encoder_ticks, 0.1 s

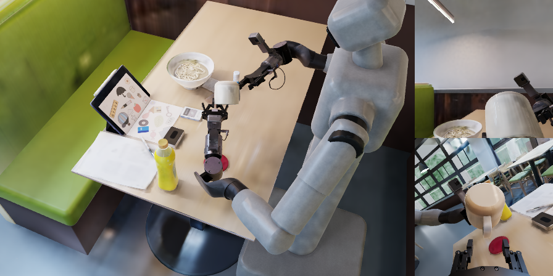R joints -13 34 5 -106 47 30 64, 348 -128 196, 30 95 0, 83 -26 -50, 47. L joints -23 42 53 -88 -56 -28 -37, 420 2 202, 32 -91 27, -94 -33 2, 6. Camera 90 895 1090, 25 -61 -75, -93 -37 0
1901,2435,2109,844,2586,2393,2779,47,1788,2524,2656,1042,1411,1724,1630,6

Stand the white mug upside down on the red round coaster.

1902,2436,2107,843,2586,2394,2779,47,1787,2524,2653,1040,1408,1724,1630,0
